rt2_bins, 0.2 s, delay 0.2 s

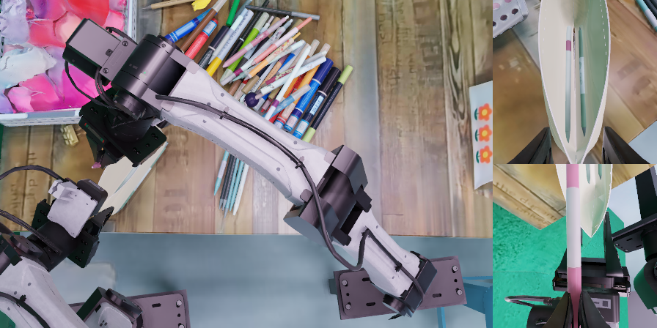R 232 199 206, -30 51 -81, -76 -64 -12, 7. L 184 242 86, 53 -48 -70, -66 -75 1, 34. Camera 38 24 1044, 19 -2 -98, -12 -99 0

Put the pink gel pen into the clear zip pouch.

0 128 127 114 129 129 128 255 128 128 128 128 128 128 195
